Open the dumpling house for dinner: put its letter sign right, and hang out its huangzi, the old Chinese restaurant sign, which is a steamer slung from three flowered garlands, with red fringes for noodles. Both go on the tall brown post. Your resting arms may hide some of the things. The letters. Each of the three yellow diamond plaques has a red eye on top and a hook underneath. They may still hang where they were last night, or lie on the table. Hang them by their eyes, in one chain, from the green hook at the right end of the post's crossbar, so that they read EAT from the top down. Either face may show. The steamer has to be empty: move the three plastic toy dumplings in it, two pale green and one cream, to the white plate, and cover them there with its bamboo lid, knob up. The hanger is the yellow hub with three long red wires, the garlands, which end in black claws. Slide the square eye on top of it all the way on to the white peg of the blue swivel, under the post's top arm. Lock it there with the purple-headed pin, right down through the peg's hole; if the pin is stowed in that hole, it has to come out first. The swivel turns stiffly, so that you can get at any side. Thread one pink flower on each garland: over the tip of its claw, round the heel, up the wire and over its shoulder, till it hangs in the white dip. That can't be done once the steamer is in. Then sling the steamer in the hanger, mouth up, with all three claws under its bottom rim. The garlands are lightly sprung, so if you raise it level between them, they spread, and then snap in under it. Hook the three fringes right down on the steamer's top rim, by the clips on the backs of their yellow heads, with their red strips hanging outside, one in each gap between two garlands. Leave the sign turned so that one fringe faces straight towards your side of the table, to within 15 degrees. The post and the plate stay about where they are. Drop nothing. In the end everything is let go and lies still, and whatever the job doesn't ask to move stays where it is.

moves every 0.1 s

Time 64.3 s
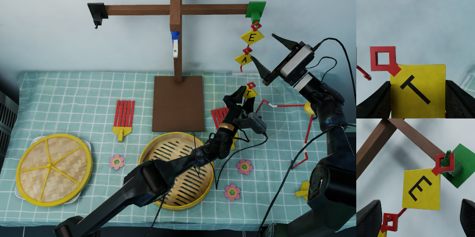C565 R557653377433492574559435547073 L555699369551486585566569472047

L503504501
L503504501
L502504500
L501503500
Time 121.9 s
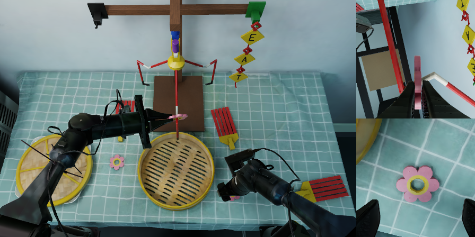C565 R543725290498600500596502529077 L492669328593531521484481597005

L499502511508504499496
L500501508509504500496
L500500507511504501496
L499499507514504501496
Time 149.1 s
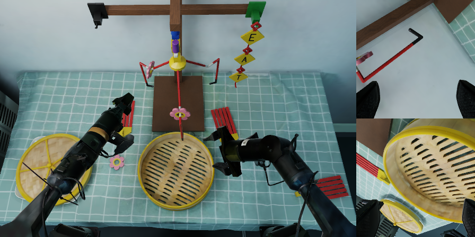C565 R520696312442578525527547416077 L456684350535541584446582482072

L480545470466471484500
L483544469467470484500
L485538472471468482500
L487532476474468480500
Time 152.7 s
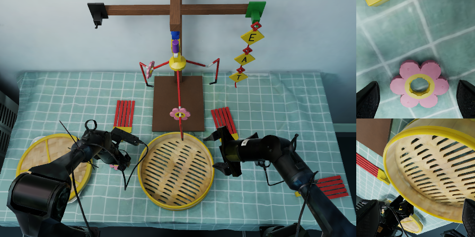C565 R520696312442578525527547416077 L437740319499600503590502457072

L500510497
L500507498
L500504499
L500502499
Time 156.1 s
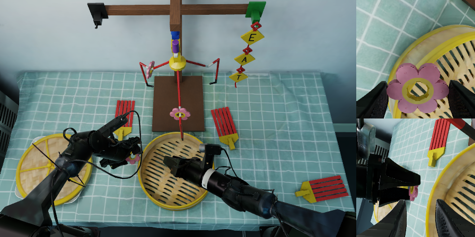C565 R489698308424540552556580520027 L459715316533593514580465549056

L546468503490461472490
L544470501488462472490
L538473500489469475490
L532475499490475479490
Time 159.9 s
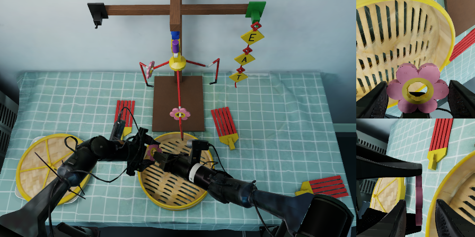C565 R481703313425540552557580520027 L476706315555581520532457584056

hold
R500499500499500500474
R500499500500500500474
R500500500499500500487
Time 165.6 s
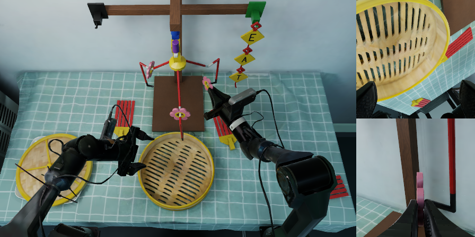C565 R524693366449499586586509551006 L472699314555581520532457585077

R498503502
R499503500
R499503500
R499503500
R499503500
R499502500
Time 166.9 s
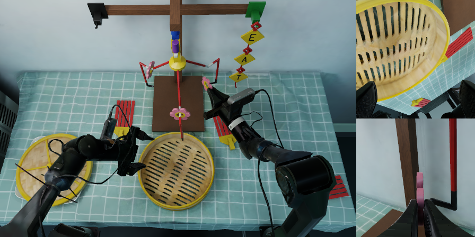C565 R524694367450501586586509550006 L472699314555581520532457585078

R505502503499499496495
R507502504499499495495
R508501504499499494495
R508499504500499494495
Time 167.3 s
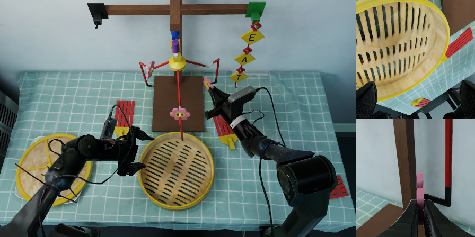C565 R526696368449506586586506550006 L472699314555581520532457585078

R508498503501498494495
R509497503502498493495
R508497503503498493495
R508498503504497493495
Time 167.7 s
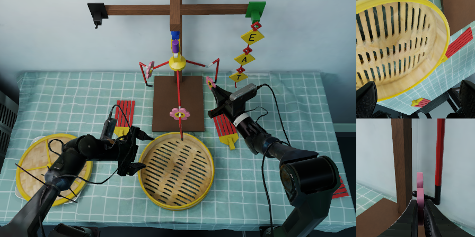C565 R528696369448509585585499552006 L472699314555581520532457585078

R507499503504497493495
R507501503504497493495
R505503502504496492495
R505505502504496491495
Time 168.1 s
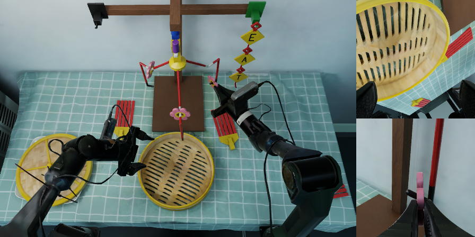C565 R530696370446510584583491554006 L472699314555581520532457585078

R505502502506494489495
R506499502508493486495
R507497503511492484495
R507497503513492482495
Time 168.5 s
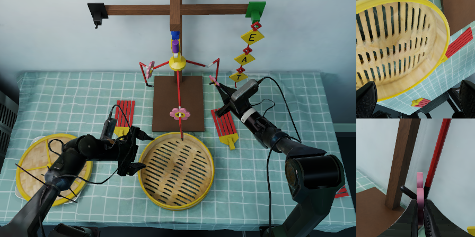C565 R532696371442511581576473559006 L472699314555581520532457585078

R507498503514493481495
R506497502515493481495
R506496502516494482495
R506495502516494482495
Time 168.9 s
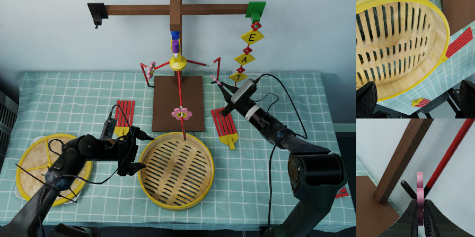C565 R533695373438511578564449558006 L472699314555581520532457585078

R505495502516494482495
R505495502517495482495
R504496501517495483495
R503496500517496483495
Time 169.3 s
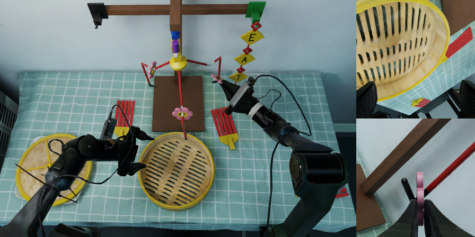C565 R534693373436510576548428550006 L472699314555581520532457585078

R502495500518497483495
R502494500518498483495
R501495499518500483495
R501495499518502484495
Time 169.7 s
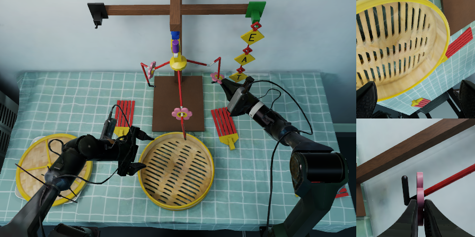C565 R534691374436509576529411534006 L472699314555581520532457585078

R499495498517505485495
R498496496516506485495
R497494495516507485495
R497491494516508484495
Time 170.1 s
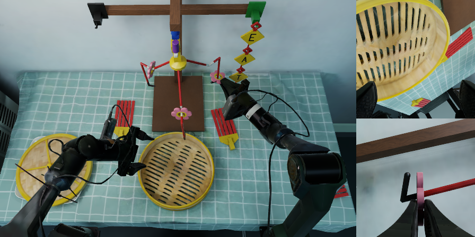C565 R533691373442506581512402516006 L472699314555581520532457585078

R497486494515509484495
R497482494514509485495
R496474494513507486495
R494468493512504488495
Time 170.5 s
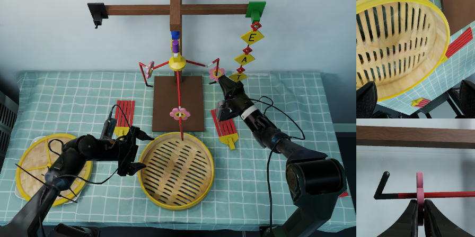C565 R531684372449502586495400499006 L472699314555581520532457585078

R495464494512500487495
R497462495513497485495
R499464497513496483495
R499467498513495481495
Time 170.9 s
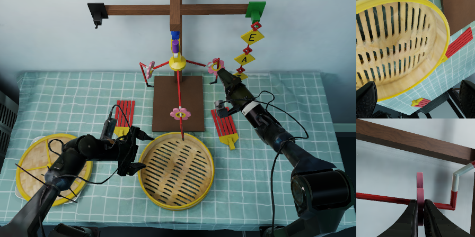C565 R528673370446498584479403485006 L472699314555581520532457585078

R501474499511495480495
R503479500509496480495
R503484499508497479495
R503487499509499478495
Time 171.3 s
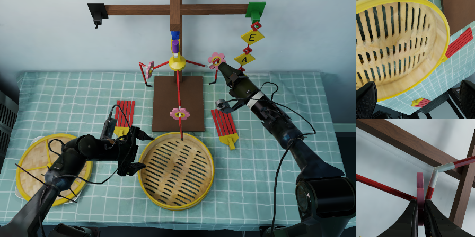C565 R528666371442502581459413473006 L472699314555581520532457585078

R502490499509500477495
R502492499510500477495
R502493498510500477495
R501494498511500477495
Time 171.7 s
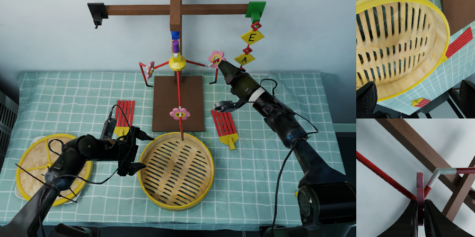C565 R528665371442509581439429464006 L472699314555581520532457585078

R501495498511500477495
R500495498511500477495
R500495497511499478495
R498495497511499478495
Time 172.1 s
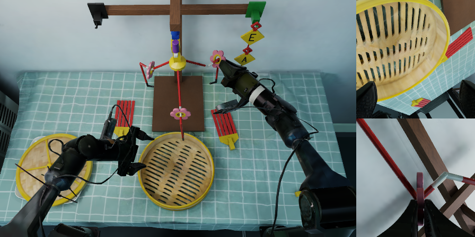C565 R528664370444513582425451457006 L472699314555581520532457585078

R498496497510499477495
R498497497510500477495
R497498496508501478495
R496500495506501480495
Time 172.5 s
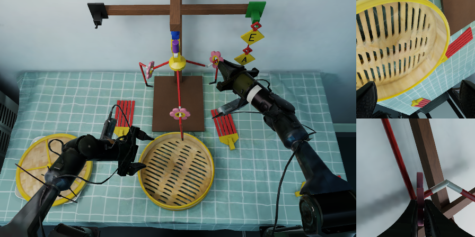C565 R526664370447519583416474452006 L472699314555581520532457585078

R493500494503502485495
R491500493501502490495
R490500492499503497495
R490500492497503502495
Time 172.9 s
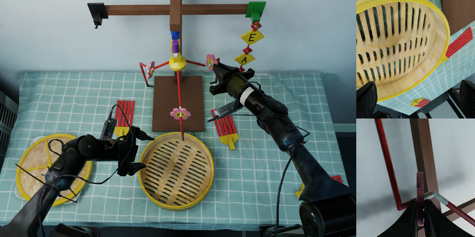C565 R522665368450524583413484453006 L472699314555581520532457585078

R495500494497503504495
R496502494496503507495
R496502494495503508495
R495502494495502509495
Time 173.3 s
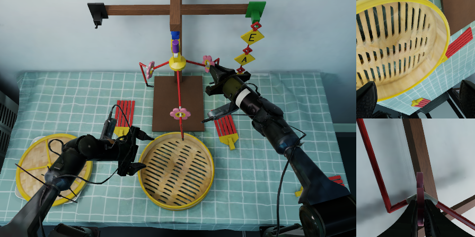C565 R520665367451523584413476456006 L472699314555581520532457585078

R497501495496502507495
R499504496497501505495
R500506496498501503495
R501508497
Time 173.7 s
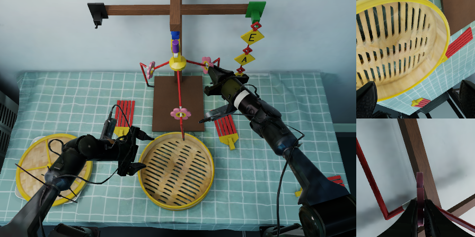C565 R519666366451523584414471458006 L472699314555581520532457585078

R501505497
R500503497
R500502497
R499502497
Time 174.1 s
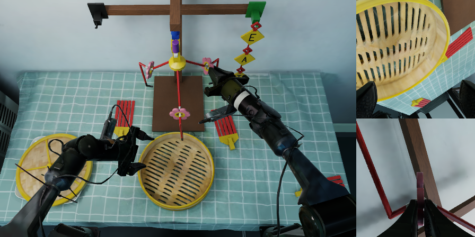C565 R520667366452523584414471458006 L472699314555581520532457585078

R499502497
R500502497
R500501498
hold
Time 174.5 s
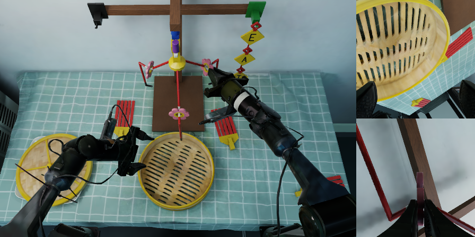C565 R519667366451524584414471458006 L472699314555581520532457585078

hold
hold
hold
hold
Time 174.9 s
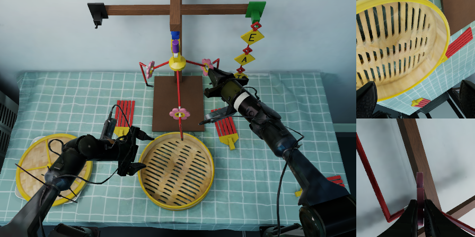C565 R519667365451523584414471458006 L472699314555581520532457585078

hold
hold
R500500500500500500525 L499504503511511504460
R499500500500500500525 L498508507521521509460
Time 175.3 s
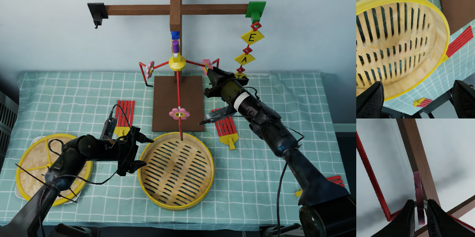C565 R519667365451523584414470458019 L471699314554581521538454581055

R499500500500500500518 L497513510528530513472
L497516511531532514491
L497519511531533515500
L496522511530533516500
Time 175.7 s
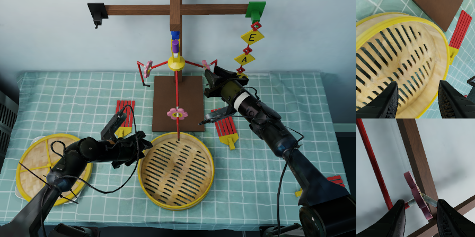C565 R519667365451523584414470458029 L470702318552580529567440543037

R507499489 L496522512529532518500
R513497478499500500500 L496522511529532518500
R517494470497500501500 L496522511529532519500
R520493468496500502500 L496522511529533520500
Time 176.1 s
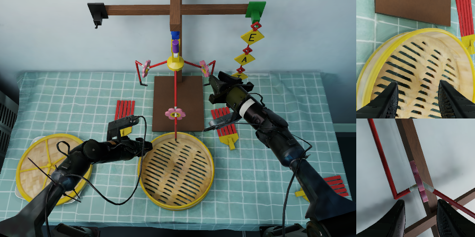C565 R523665358451524584415469458029 L468708322550578537585448495037

R520480470496500503500 L496522510528533521500
R519468473497500503500 L496522510527533522500
R516461479499501502500 L496523510526532523500
R514458484502502501500 L495523510526532524500
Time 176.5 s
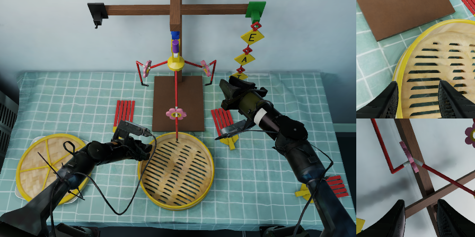C565 R528655349450524583416466459029 L468712326548577543583476450037

R510470492502502500500 L496522507521527521500
R507484497 L496520504516522518500
R504494501 L498515501508513511500
R503497502 L498511500503506506500
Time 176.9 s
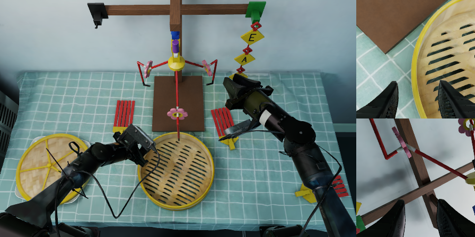C565 R529650347449523583416466458029 L467716328546576546571499430037

R503496503 L499509499500502503500
R503496503 L499508499
R503496502 L499507498
R503498502 L499507498
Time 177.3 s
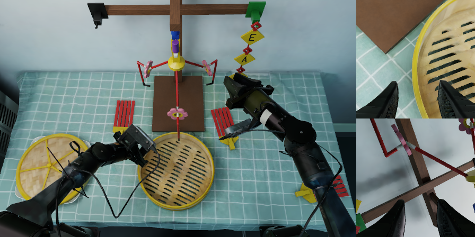C565 R529649347450523583416466458029 L467717328545577545570500429037

R502499502 L499506498
R502500501 L500504499
R501500501
hold
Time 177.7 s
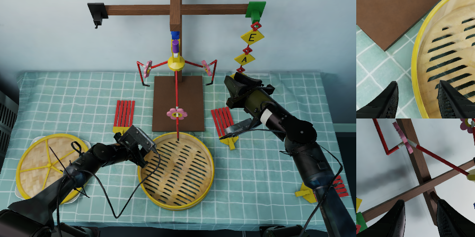C565 R530649348450522584416466459029 L467718328545577545570500429037

hold
hold
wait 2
L504507507501500500500
L508513513502500500500
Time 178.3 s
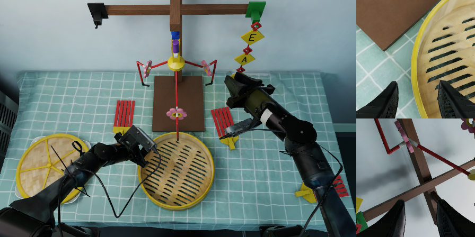C565 R530649348450522584415466459029 L467719329545578545570500429037

L507511512
L507509512
L508507511
L507505509
